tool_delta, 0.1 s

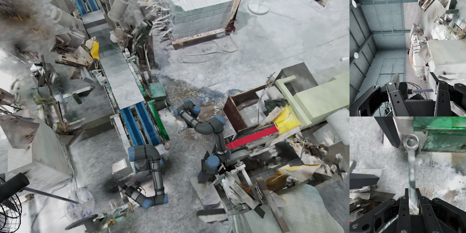R 201 2215 995, -20 96 -17, -48 6 88, 16. L -410 1796 342, -82 0 57, -1 100 -1, 60. Camera 2627, 2 89 45, 100 -2 0

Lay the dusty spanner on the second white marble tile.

R592522525500501496484 L500500500500500500501
